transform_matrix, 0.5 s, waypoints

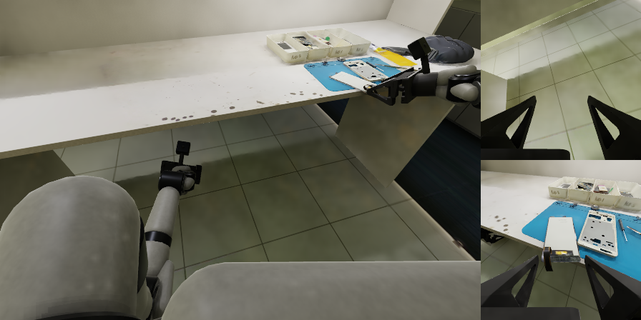R 647 -342 15, 71 57 -42, 62 -78 0, 80. L 598 275 -290, 75 13 -64, -1 -98 -20, 89. Base. Camera 63 62 318, 69 0 -72, 0 -100 0
right matrix: 0.329 0.625 0.708 0.647 0.262 -0.781 0.567 -0.342 0.907 -0.001 -0.421 0.015; gripper: 0.080
left matrix: 0.656 -0.007 0.755 0.598 -0.155 -0.980 0.125 0.275 0.739 -0.199 -0.644 -0.290; gripper: 0.089
base: 0.000 0.000 0.000

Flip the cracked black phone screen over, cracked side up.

right matrix: 0.328 0.628 0.705 0.650 0.265 -0.778 0.570 -0.337 0.907 0.000 -0.421 0.017
left matrix: 0.656 -0.006 0.755 0.598 -0.154 -0.980 0.125 0.275 0.739 -0.198 -0.644 -0.290
base: 0.000 0.000 0.007
